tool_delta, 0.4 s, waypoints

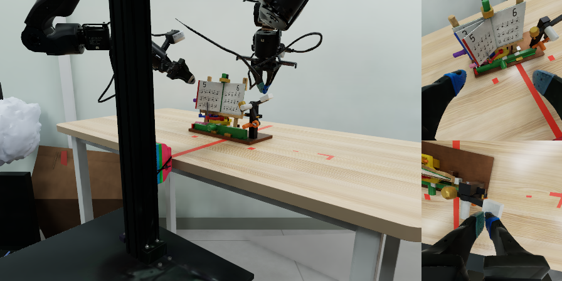R 147 71 834, 3 96 28, 85 12 -52, 0. L -76 39 901, 69 54 48, 48 15 -86, 94. Camera 230, 0 25 97, 100 0 0

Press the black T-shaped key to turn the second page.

R507500487499502500500 L500500500500500500501
